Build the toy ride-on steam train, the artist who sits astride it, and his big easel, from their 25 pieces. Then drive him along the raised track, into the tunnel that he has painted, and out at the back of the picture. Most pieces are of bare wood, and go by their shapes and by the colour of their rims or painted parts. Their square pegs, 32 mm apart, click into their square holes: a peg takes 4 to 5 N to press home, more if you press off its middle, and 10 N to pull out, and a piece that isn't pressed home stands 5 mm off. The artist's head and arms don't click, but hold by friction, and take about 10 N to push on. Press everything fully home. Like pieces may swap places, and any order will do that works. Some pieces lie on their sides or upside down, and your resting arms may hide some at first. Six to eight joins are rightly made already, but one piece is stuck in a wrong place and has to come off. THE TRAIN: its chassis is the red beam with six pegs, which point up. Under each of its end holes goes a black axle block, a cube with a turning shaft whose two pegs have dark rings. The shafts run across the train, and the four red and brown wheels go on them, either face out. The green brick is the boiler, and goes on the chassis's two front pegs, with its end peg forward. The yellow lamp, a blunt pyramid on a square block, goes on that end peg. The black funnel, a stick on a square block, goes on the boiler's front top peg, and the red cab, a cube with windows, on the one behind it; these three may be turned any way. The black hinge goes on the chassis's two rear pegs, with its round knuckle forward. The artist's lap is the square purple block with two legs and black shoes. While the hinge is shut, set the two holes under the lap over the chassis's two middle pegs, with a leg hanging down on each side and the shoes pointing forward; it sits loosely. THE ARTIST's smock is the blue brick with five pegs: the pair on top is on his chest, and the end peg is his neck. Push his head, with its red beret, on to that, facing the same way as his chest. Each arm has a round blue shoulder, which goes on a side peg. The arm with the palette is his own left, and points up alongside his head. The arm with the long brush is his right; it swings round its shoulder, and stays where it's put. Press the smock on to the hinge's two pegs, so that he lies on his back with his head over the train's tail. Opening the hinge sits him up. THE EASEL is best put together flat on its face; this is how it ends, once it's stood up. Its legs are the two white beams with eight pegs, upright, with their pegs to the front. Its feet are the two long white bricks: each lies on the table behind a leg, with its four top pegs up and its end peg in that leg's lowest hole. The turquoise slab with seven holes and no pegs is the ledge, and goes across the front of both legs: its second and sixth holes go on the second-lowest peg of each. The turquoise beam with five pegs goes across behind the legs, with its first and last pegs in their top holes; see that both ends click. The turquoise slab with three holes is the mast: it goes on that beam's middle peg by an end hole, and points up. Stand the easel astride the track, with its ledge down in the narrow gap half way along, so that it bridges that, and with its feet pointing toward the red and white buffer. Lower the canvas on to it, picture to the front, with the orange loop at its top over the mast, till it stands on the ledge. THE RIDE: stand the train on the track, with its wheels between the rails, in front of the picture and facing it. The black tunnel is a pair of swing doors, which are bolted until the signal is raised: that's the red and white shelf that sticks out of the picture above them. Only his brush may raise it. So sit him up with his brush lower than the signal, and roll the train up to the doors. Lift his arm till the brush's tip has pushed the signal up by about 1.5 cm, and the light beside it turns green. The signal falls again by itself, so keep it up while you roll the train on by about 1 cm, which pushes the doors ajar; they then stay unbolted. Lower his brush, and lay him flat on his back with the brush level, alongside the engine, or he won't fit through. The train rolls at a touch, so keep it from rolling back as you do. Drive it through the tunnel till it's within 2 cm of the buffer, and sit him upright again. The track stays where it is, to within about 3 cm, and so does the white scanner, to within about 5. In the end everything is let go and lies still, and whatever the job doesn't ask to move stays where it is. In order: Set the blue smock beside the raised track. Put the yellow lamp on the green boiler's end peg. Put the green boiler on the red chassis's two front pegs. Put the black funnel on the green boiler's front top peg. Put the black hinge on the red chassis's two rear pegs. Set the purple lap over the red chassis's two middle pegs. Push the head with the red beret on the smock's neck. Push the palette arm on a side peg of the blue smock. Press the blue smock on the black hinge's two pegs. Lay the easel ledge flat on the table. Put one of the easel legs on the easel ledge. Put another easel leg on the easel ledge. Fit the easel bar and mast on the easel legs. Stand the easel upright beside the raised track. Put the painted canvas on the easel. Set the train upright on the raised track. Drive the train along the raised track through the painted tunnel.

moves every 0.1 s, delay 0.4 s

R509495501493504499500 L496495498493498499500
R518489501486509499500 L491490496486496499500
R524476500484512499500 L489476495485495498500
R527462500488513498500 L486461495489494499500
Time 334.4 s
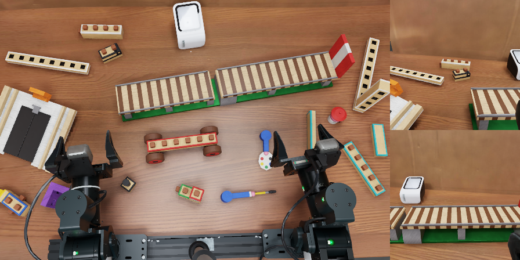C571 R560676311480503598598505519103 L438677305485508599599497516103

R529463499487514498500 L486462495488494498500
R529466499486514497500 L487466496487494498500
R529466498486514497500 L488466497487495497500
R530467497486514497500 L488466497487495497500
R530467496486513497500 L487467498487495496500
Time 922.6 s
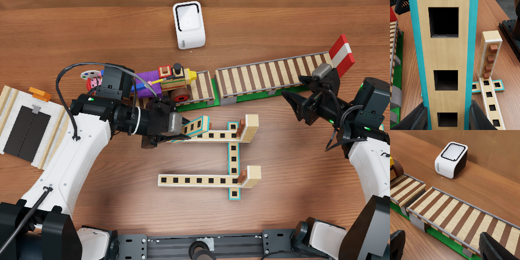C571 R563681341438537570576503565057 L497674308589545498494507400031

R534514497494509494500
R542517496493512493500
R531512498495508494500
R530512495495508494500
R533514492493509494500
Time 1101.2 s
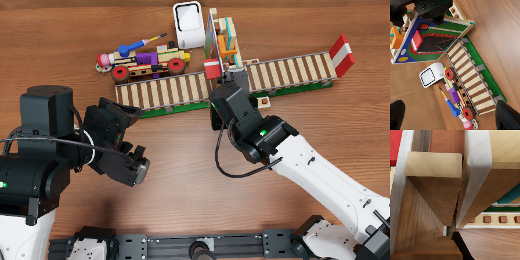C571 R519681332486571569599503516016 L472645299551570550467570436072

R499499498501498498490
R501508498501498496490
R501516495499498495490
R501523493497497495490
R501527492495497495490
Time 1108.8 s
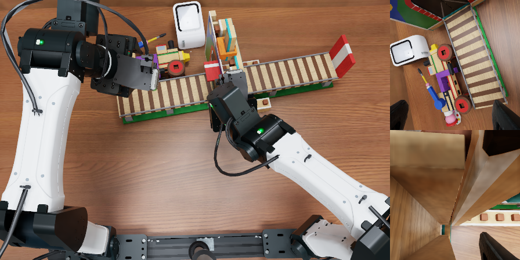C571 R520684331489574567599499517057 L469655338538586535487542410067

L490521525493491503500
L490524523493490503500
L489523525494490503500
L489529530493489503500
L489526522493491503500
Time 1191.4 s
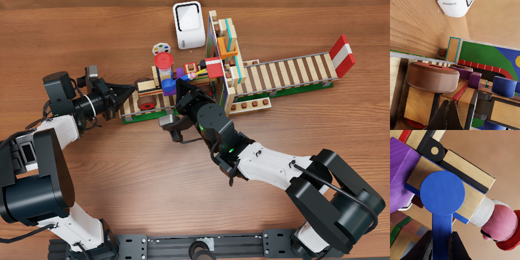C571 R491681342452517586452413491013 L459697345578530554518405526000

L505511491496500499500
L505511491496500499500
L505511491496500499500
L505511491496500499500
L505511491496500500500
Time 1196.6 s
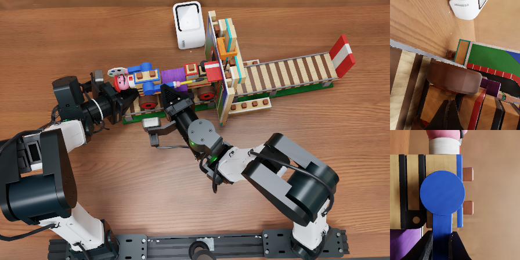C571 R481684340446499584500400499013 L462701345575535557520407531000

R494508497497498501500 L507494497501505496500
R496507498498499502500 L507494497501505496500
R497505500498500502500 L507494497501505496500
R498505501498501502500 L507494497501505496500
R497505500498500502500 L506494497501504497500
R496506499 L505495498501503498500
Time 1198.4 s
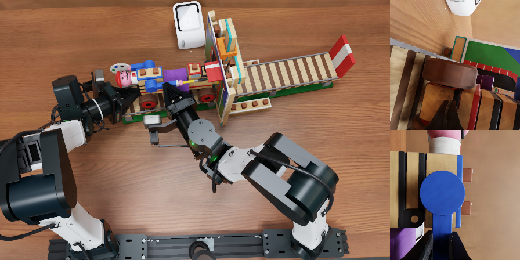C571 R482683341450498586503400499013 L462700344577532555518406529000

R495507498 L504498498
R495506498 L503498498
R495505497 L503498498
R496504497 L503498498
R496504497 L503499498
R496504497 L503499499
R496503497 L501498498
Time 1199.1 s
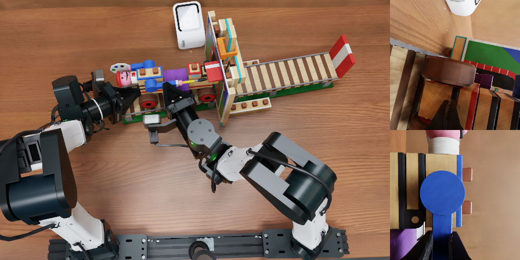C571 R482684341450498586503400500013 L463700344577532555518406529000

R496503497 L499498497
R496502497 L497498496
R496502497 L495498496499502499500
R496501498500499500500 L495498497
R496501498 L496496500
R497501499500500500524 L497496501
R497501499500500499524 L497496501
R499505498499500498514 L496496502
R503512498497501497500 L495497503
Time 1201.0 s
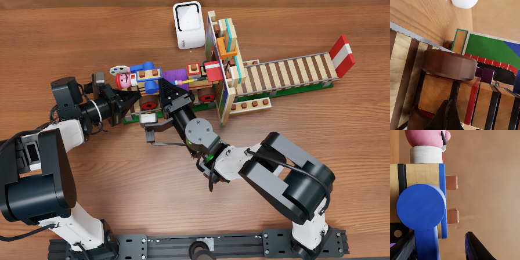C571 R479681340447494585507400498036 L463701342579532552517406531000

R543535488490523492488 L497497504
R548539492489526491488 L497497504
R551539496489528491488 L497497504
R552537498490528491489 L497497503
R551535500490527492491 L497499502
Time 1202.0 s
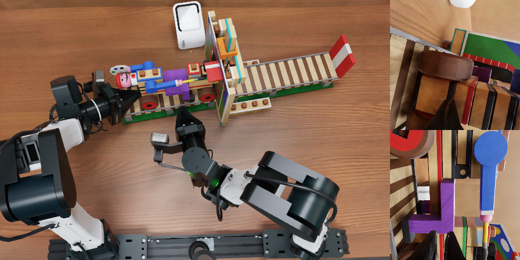C571 R494695330476512596500401513004 L463700343580531552517406530000

R526521500495512492500 L497500502
R526520501496512493500 L498500502
R526519501496511493500 L498500501
R526521501496511492500 L498500501
R526521501496511492500 L498500501
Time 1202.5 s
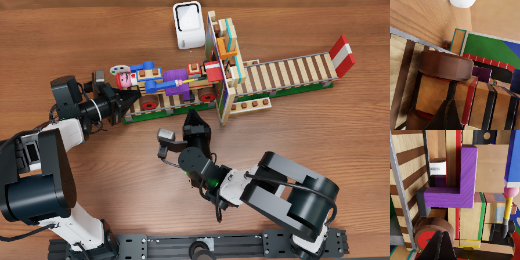C571 R499698330487516598501401516000 L463700343580531552517406530000

R524518501497510493500 L498500501
R523516500497508493500 L498500501
R522515499498507493500 L498500501
R522515499498507492500 L498500501
R522515499498506492500 L498500501
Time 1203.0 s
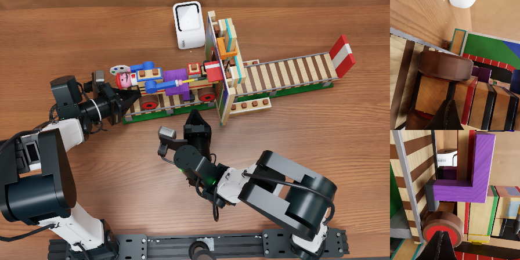C571 R501701331493518598502402518000 L463700343580531552517406530000

R521513499498506492500 L498500501
R521513499498506492500
R521514499497506492500
R521514499497506492500
R521513499498506492500
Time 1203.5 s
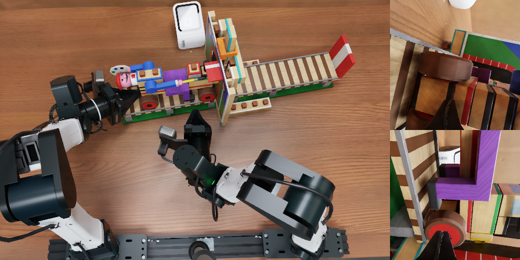C571 R501701331494518598502402518000 L463700343579531552518406530000

R521512499498506493500
R521513499498506492500
R521513499498506492500
R521513499498506492500
R521512499498506492500
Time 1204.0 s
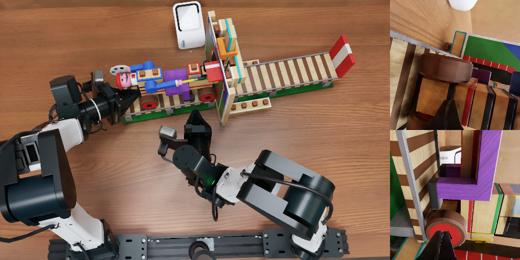C571 R501701331494519598502402519000 L462700343579532553518406530000

R521512499498506492500
R519512498498505493500
R517513497498504493500
R517513497497504493500
R516513497497504493500
R516512497498504493500
R516511498498504494500
R516511498498504494500
R515511498498504494500
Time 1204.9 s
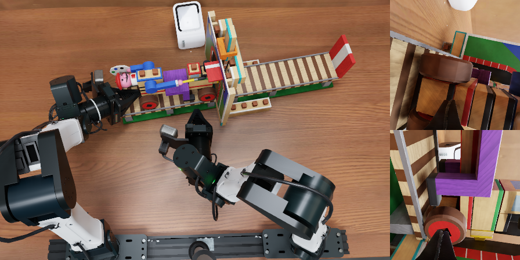C571 R502702332496519598501402519000 L462700343579532553518406530000

R515511498498504494500
R515511498498504494500
R517512497498504493500
R520514497497504492500
R520515496497504492500
R521516495497504491500
R515513496497503493500
R508509497498501496500
R507507497498501496500
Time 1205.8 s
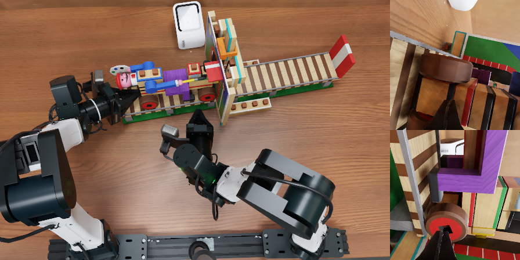C571 R504702332498519598500402519000 L462700343579532553518406530000

R507507497499501497500
R507507497499501497500
R508507497499501497500
R508507497498501496500
R508508497498501496500
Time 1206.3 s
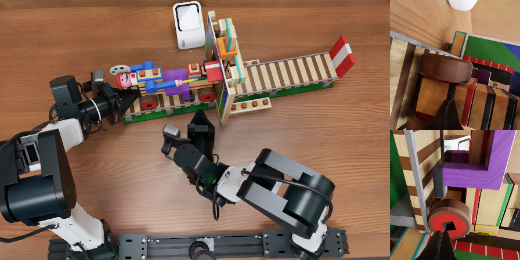C571 R504703332499519598499402519000 L462700343579532553518406530000

R508508497498501496500
R508507497499501497500
R508507497499501497500
R508507497498501496500
R508508497498501496500
R508508497498501496500
R508508497498501496500
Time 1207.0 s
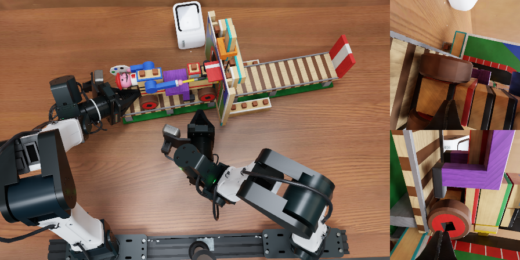C571 R504702332499519598500402519000 L462700343579532553518406530000

R508507497498501496500
R508507497498501496500
R508507497498501496500
R508507497499501497500
R507507497499501497500
R508507497499501497500
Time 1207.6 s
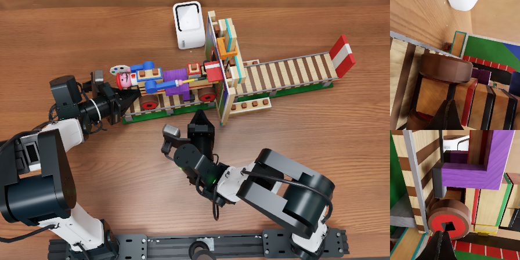C571 R504703332499519598499402519000 L462700343579532553518406530000

R508508497498501496500
R508508497498501496500
R508508497498501496500
R508508497498501496500
R508508497498501496500
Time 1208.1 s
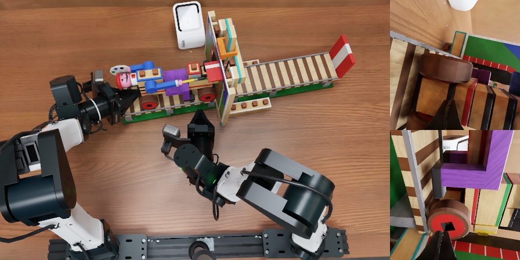C571 R504702332499519598500402519000 L462700343579532553518406530000

R508508497498501496500
R507507497499501497500
R508507497499501496500
R508507497499501496500
R508506497499501496500
R509507497498501496500
R505504499499501498500
R502500500500500499500
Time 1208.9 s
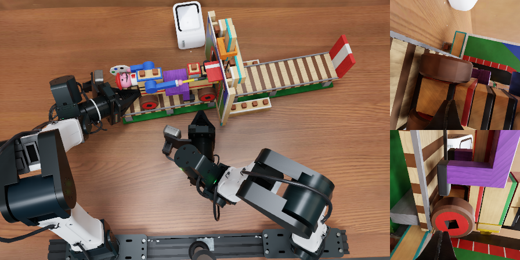C571 R505704331500520598498402520000 L462700343579532553518406530000

hold
hold
hold
hold
hold
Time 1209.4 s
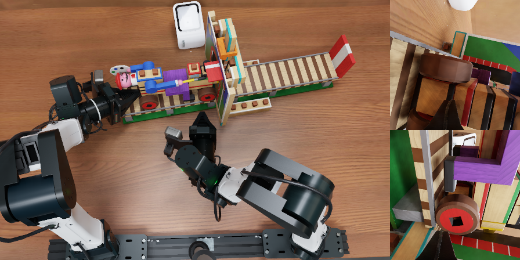C571 R506704331500521598497402521000 L462700343579532553518406530000

hold
hold
hold
hold
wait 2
R501499506
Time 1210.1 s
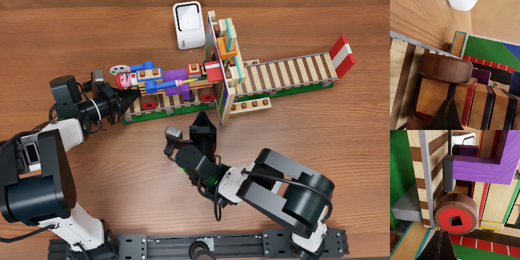C571 R506704331500521598496402521000 L462700343579532553518406530000

R501499512
R500500517500501500500
R497500519
R492500517
R490499513
R489499510
R490499510
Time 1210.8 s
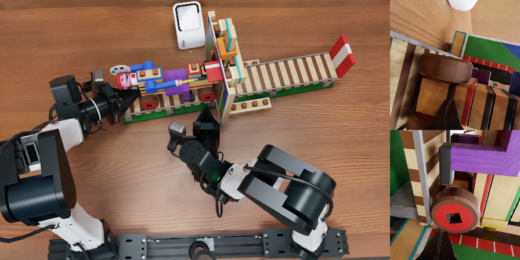C571 R509705335503521598496402521000 L462700343579532553518406530000

R490499510
R490499510
R490499510
R490498511
R490498509
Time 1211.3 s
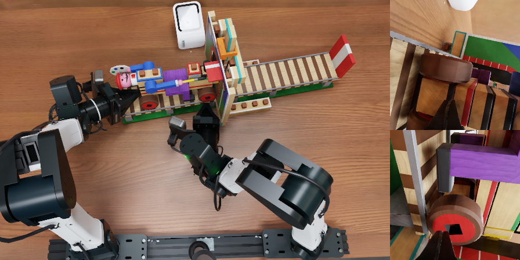C571 R509705338503521598495402521000 L462700343579532553518406530000

R491498507
R491498499
R491498493
R492497489
R494497490
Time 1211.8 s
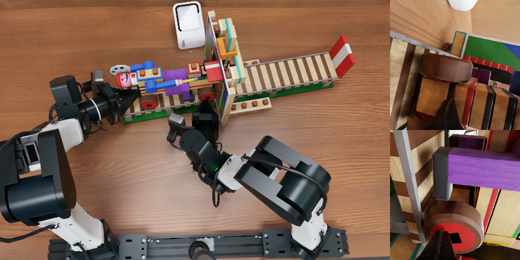C571 R508705340503521598495402521000 L462700343579532553518406530000

R497497489
R498495490
R497494488
R497492488502500503500
R497490488502500503500
R498490490502501504500
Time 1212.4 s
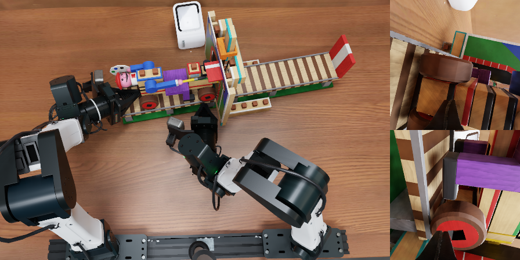C571 R507706337502521598494403522000 L462700343579532553518406530000

R497489493502501504500
R497491496502501504500
R497492497501500503500
R497493497501500503500
R497492497501500503500
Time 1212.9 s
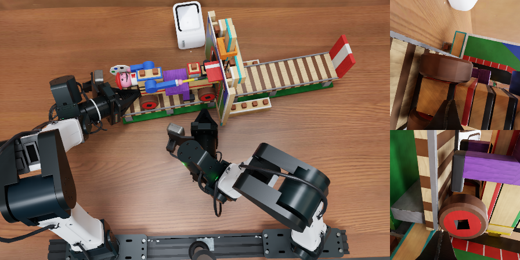C571 R507706334502521598494402521000 L462700343579532553518406530000

R497492497501500503500
R497492497501500503500
R497493497501500503500
R497493497
R497493497
R497493497
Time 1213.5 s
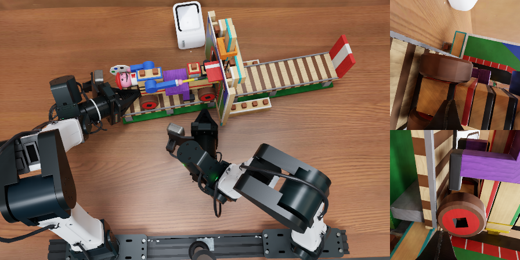C571 R508706334502521598494402521000 L462700343579532553518406530000

R497493497
R497493498
R498496499
R499498499
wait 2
R500501504
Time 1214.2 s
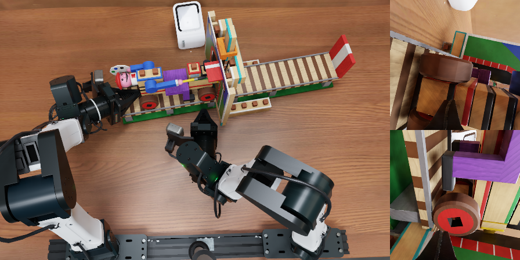C571 R507704333502520598496402521000 L462700343579532553518406530000

R500503509
R501505513
R500508516
R499510513
R495510512499498497500
R493507512500497498500
R493507514
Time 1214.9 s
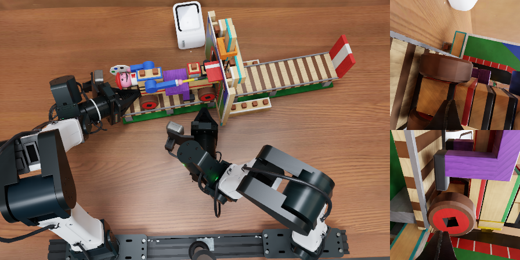C571 R508703335502519598499402519000 L462700343579532553518406530000

R494508514499498498500
R494507513
R494506513
R494507513
R494508514
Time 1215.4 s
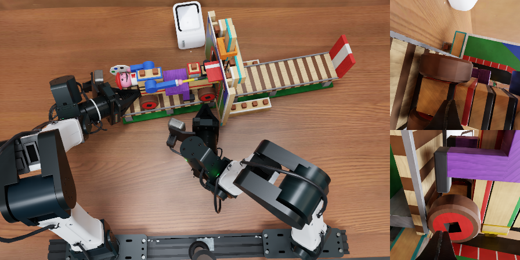C571 R508705337502519598498402519000 L462700343579532553518406530000

R494508512
R495508509
R495507508
R495507507
R496507507
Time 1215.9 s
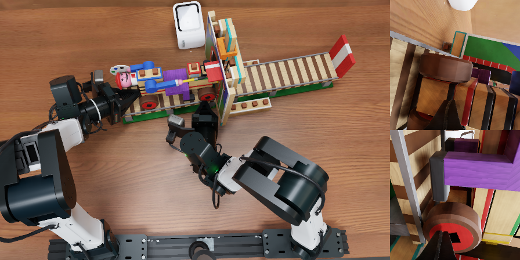C571 R507705340501519598498402519000 L462700343579532553518406530000

R496507507
R496507507
R496507507
R496507507
R496506506
R498503504
R498502503
R498501503
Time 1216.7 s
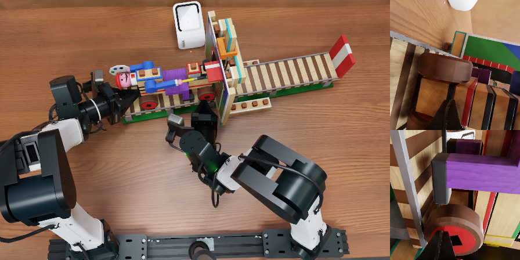C571 R507706340501519598497402520000 L462700343579532553518406530000

R498501502
R498501502
R499502502
R499502502
R499501502
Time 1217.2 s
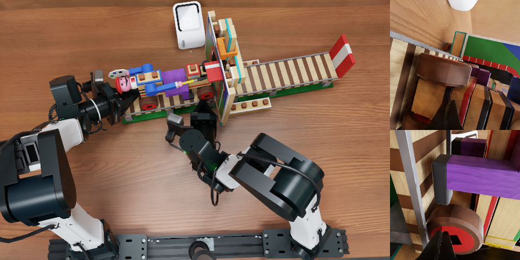C571 R506707341500520598496402520000 L462700343579532553518406530000

R499502502
R499501502
R499501502
R499501502
R499502502
R499501502
R499501502
R499501502
R499501502
R499498491
R499495481
R501493472
R503489465
R505484465501503502500
R507483465502504503500
R501473472503500506500
R495464479503495508500
R490456483502491509500
R491467486501491506500
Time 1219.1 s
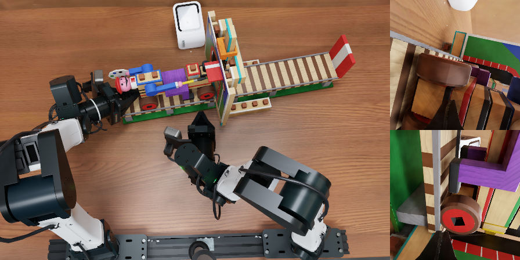C571 R505705329499522597492403522000 L462700343579532553518406530000

R491469485500488507500
R492470483499486506500
R491464480499485508500
R491460479499484512500
R494462479498484514500
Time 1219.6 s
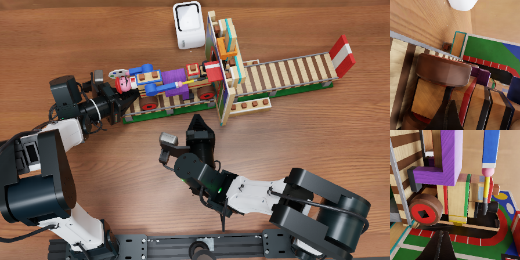C571 R502691324489519598501402519000 L462700343579532553518406530000

R497470481498486512500
R500471481497486516500
R504472481495486519500
R509471482493487522500
R512471484492488525500
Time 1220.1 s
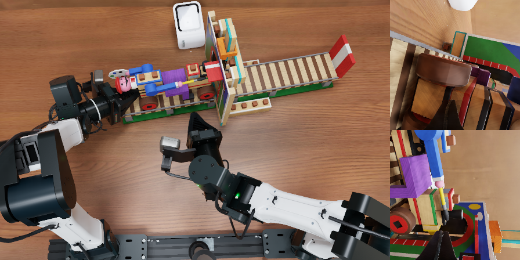C571 R500673318470515594512403520000 L462700343579532553518406530000

R513477485490490526534
R513483486488491526534
R513488488487492526519
R514490489486493527500
R515493490485494527500
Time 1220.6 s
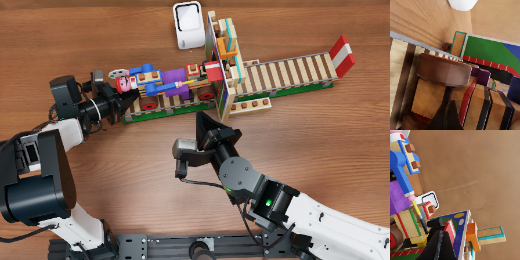C571 R504658313454510588534410528015 L462700343579532553518406530000

R515496491485494526500
R514498492484495526500
R513501492483495526500
R513502493483496526500
R513503494482496526500
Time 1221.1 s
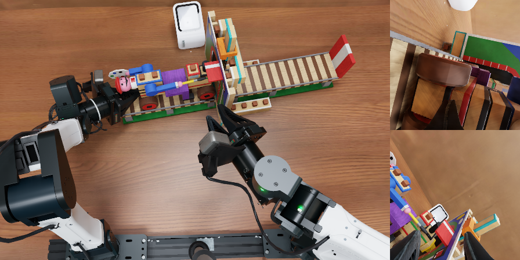C571 R512650311447506585559430541034 L462700343579532553518406530000

R512505495482497525500
R511506495482497525500
R511507496481497525500 L503500501
R511509497481498525500 L506500502
R510510498481498525500 L509500503501499500500
